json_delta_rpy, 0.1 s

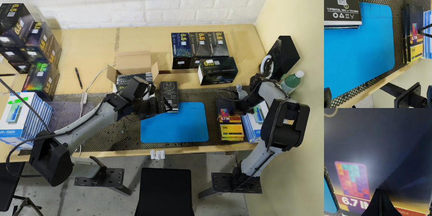R 316 -306 50, -1 33 -94, 1 -94 -33, 0. L 253 41 171, 22 -66 -72, -3 -74 67, 98. Camera -125 24 917, 47 1 -88, 4 -100 0

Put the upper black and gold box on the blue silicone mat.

{"right": {"position": {"x": -0.2, "y": -0.1, "z": -1.1}}, "left": {"position": {"x": -0.5, "y": -26.8, "z": -10.2}, "rotation": {"roll": -3.8, "pitch": 1.0, "yaw": -0.4}}}
